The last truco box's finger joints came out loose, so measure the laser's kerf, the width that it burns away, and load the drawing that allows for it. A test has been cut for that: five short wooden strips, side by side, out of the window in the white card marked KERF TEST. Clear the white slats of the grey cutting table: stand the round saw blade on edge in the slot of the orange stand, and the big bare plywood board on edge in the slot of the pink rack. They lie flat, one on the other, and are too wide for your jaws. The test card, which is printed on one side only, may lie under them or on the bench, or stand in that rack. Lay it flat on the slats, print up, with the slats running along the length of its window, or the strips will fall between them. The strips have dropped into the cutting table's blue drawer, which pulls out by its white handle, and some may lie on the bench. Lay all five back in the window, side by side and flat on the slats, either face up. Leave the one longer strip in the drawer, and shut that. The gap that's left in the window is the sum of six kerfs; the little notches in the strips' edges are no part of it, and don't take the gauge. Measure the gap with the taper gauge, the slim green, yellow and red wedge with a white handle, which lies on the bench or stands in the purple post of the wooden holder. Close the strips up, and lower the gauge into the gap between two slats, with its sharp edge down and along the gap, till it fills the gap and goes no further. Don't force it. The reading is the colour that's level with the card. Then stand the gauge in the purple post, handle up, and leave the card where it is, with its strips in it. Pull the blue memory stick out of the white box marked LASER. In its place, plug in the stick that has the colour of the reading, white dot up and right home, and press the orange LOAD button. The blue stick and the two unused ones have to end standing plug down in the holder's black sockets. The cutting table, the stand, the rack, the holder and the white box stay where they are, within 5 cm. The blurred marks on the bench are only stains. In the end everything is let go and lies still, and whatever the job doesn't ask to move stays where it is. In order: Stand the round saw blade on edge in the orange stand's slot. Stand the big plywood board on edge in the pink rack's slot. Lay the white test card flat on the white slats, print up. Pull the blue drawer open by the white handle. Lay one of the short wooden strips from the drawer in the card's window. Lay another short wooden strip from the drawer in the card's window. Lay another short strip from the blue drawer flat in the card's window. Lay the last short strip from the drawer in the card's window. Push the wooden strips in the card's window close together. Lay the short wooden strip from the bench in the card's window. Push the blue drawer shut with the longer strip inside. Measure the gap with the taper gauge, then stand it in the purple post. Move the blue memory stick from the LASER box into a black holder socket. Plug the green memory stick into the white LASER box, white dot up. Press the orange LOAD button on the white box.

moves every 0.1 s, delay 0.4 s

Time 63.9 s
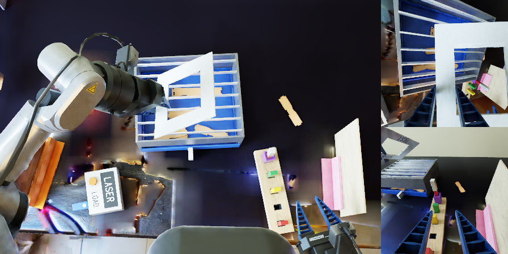C575 R564750277472537589596508527039e621670204 L486743325548587508585451521031e414690268

R484490520505497507500 L503494498496499494490
R484491519504497507525 L502494498496499493490
R478489523504495509525 L505491495495498490490e494497497
R474486527505494510514 L505491495494497489490e492497496
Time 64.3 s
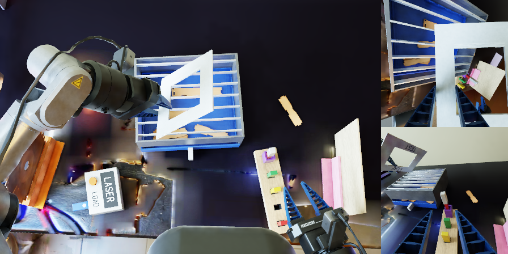C575 R557746285463528589593518533039e621674206 L487740323558581504577443527031e411688267

R483490518503497507500 L501496497497499494490
R483491517503497507500 L502496497496499493490
R477490521503495510500 L504492496495498490490
R473486526504494511500 L504491495494497489490e496501496
